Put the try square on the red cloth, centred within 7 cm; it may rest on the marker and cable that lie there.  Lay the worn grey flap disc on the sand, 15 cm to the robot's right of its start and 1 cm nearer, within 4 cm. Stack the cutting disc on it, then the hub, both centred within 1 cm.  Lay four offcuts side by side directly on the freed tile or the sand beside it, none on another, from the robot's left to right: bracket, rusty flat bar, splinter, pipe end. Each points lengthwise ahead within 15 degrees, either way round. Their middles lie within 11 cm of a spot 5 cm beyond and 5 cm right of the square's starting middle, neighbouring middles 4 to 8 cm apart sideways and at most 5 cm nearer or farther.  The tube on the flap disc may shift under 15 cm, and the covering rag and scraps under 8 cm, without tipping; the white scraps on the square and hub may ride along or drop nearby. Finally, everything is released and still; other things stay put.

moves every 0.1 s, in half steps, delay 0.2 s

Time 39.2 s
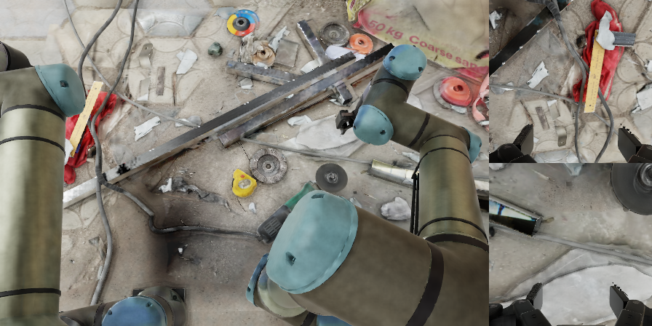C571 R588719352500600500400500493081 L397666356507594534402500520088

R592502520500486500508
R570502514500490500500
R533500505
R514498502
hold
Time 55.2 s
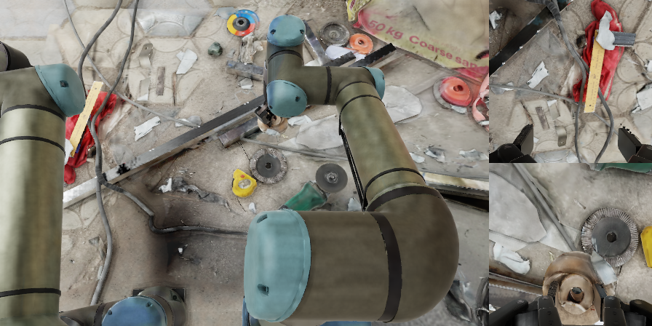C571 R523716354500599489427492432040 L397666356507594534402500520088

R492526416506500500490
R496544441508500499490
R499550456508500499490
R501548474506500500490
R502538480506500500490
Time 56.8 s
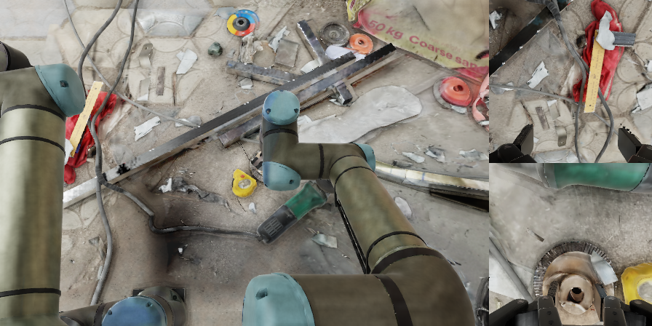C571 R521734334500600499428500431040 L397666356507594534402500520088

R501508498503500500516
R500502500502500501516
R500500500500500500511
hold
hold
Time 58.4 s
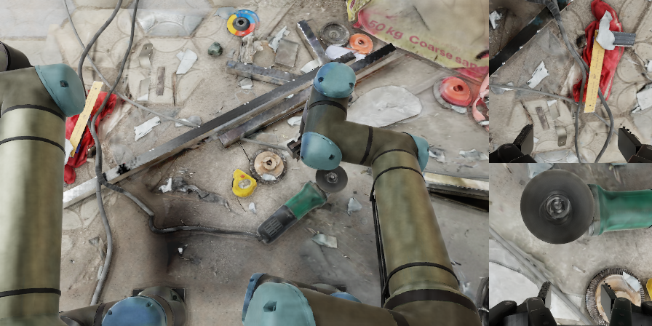C571 R551717335499600491412495452056 L397666356507594534402500520088

R649502506486542501508
R649502506487540499500
R649500506486542501500
R649500506486542501500
R649502506486542501500
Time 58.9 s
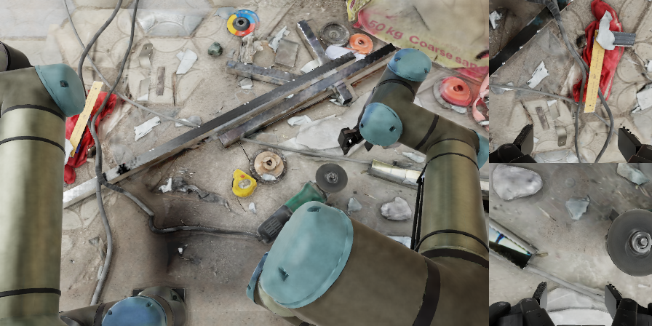C571 R586717337494598482402491484064 L397666356507594534402500520088

R649506506486542501500
R632526504489530501500
R616544504494520500500
R578554502497506500500
R555546503
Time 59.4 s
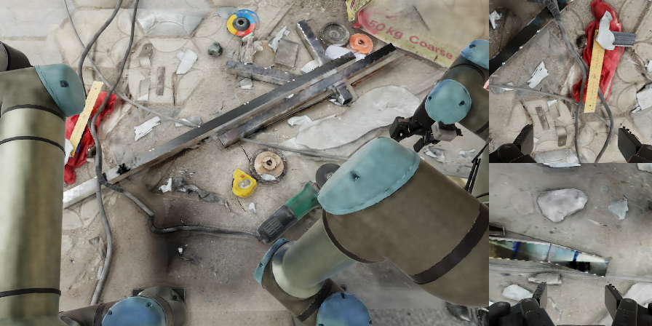C571 R617721338488596475401490512064 L397666356507594534402500520088

R523528501
R510512501
hold
hold
R495526493501500493500
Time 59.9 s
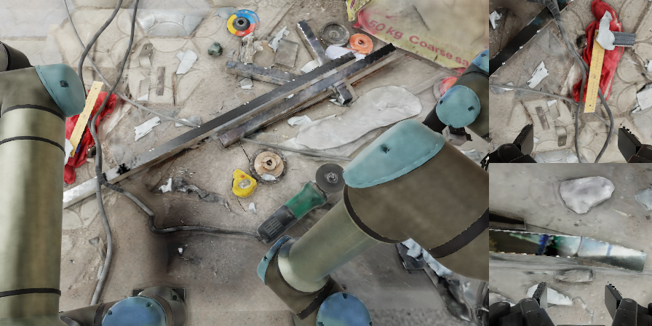C571 R624727338487596475401490513064 L397666356507594534402500520088

R491554486499500486500
R487568481498500487500
R492560485498500493500
R495546488
R495536490
R498518493
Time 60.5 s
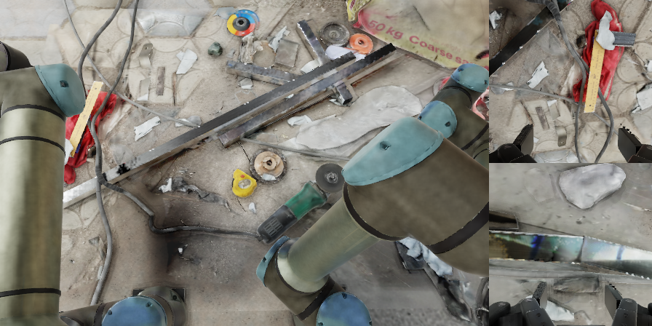C571 R622739335494597475401497513064 L397666356507594534402500520088

R498508496
R500502497500500500460
R498500499500500500460
R500500500500500500460
R500500500500500500460
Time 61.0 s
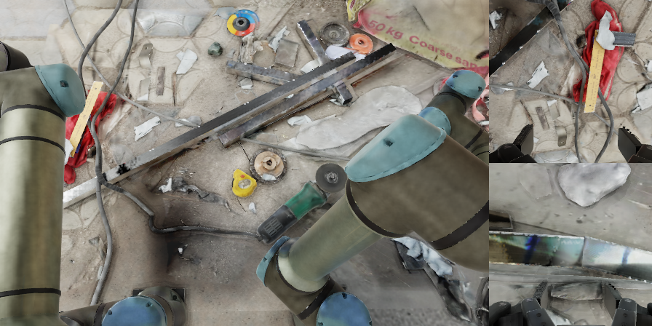C571 R622741335494597475401497513054 L397666356507594534402500520088

R500500500500500500460
R500500500500500500460
R500476506
R501452511
R495412514
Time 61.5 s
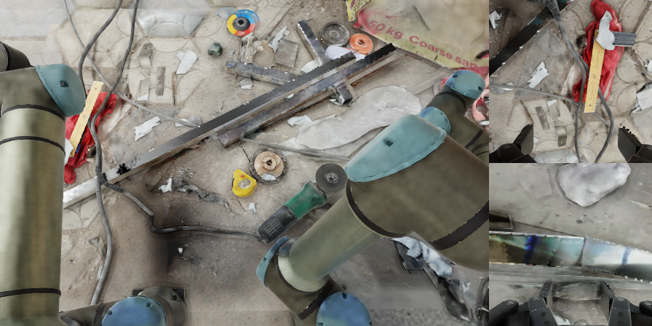C571 R622740335494596474401497513054 L397666356507594534402500520088

R488394514
R462386520501494498490
R441394528501490498490
R399430545500472500490
R377460555500460500490
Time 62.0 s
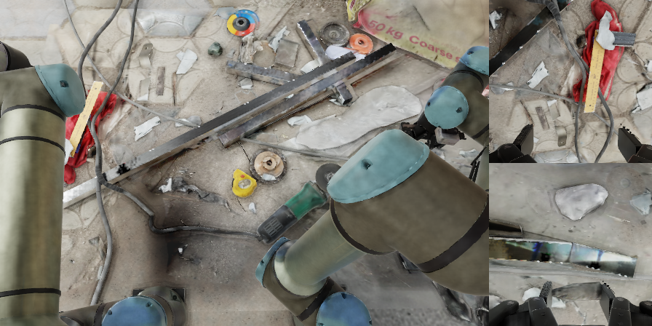C571 R617719338495596474401497510054 L397666356507594534402500520088

R355490562500450500490
R355494559501454498490
R354500561500454500490
R354500561500454500490
R357500563500452500490
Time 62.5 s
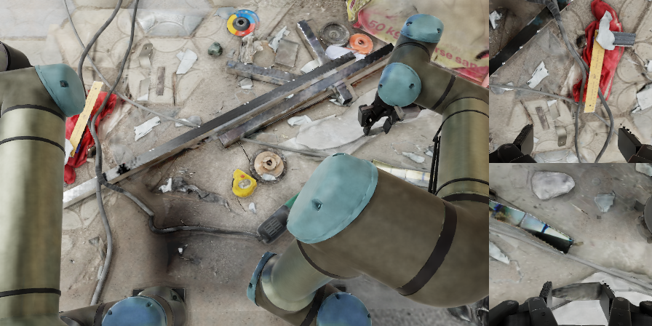C571 R586714351504597474403498477054 L397666356507594534402500520088

R355500562500452500490
R355500562500452500490
R354500563500454500490
R355500562500454500490
R355500562500454500490
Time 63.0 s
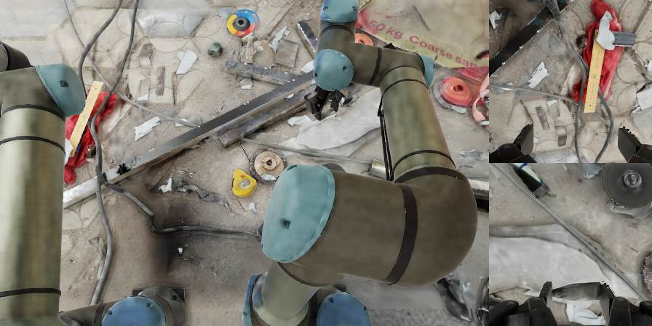C571 R554714366513597477418498443054 L397666356507594534402500520088

R354502561500454500490
R354502561500454500490
R354502561500454500490
R354500561500452500490
R352500562498452499490
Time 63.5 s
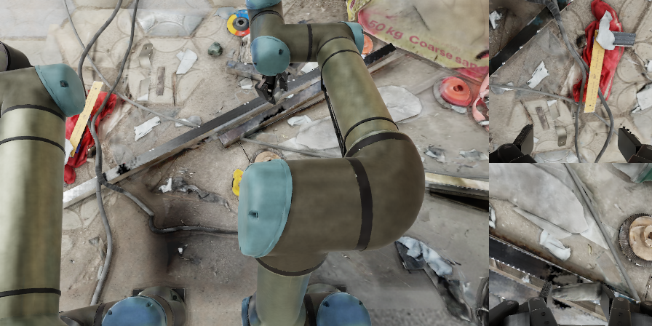C571 R521714380520597484444498417054 L397666356507594534402500520088

R355502562498452499490
R355502562500454500490
R354502561500454500490
R359512557500454500490
R363522556500454500490
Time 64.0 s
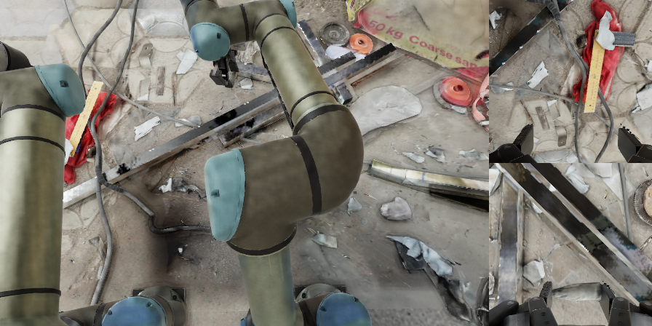C571 R488713394525597492478498403054 L397666356507594534402500520088

R392554544500470500490
R416578535500488500490
R443600522
R447600520
R465586512
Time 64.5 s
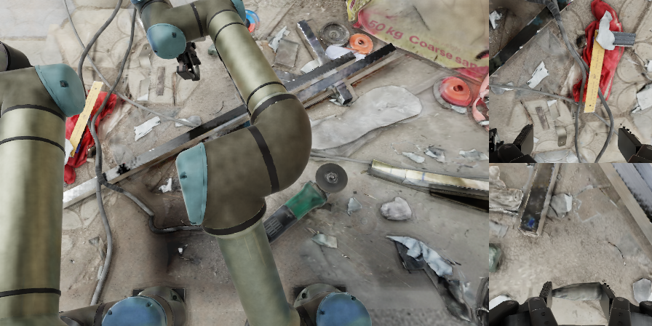C571 R465726404526597497497498400054 L397666356507594534402500520088

R476572509
R490550502
R493540499
R497522497498500499515
R497512497498500499515
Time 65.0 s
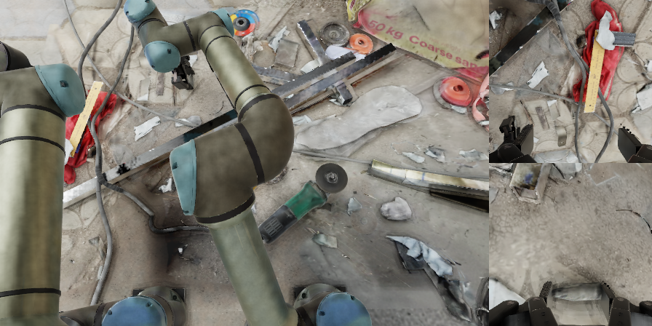C571 R460741406526597498497498400054 L397666356507594534402500520088

R497510497497500500514
R498506499499500502510
hold
hold
hold
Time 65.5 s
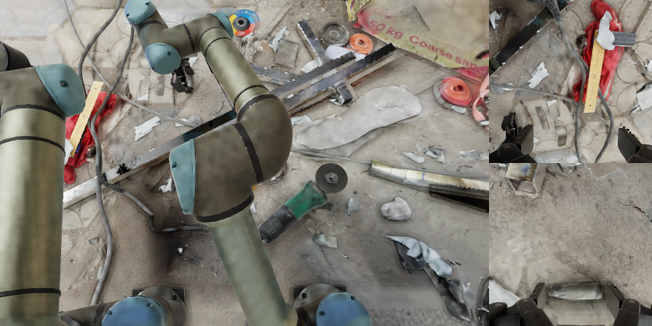C571 R460742406526597497497497400068 L397666356507594534402500520088

hold
R500472500
R500446500
R500400497502504507500
R500376494505506515500
R500358484508516539511
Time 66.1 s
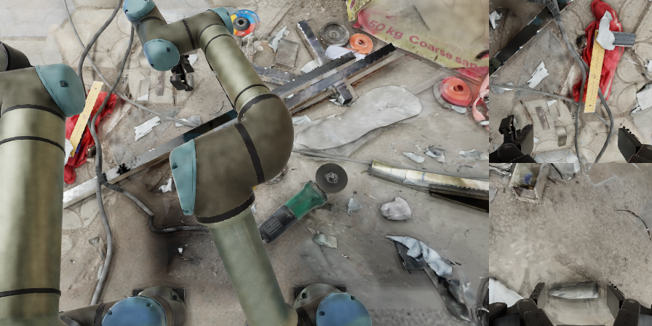C571 R460735405525597496497497400068 L397666356507594534402500520088

R501360477511524555511
R500370476511528560517
R500380479511526555507
R500412484508518542508
R502432489506514532500
